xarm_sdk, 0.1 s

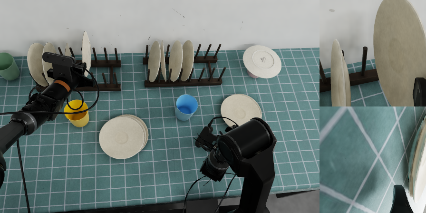R 286 -357 43, 64 -54 -54, 44 -33 84, 43. L 484 142 179, 83 -33 -44, -32 -94 10, 3. Camera -1 -6 910, 42 -11 -90, -7 -99 9
right.set_servo_cartesian([286.3, -356.7, 42.8, 122.9, 1.6, 50.8])
right.set_gripper_position(366)
left.set_servo_cartesian([484.3, 142.3, 178.7, 167.2, -63.2, -7.4])
left.set_gripper_position(28)

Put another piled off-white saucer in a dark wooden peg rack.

right.set_servo_cartesian([301.3, -359.6, 38.7, 122.0, -0.4, 51.3])
right.set_gripper_position(368)
left.set_servo_cartesian([485.2, 142.6, 160.8, 167.8, -60.2, -7.5])
left.set_gripper_position(0)
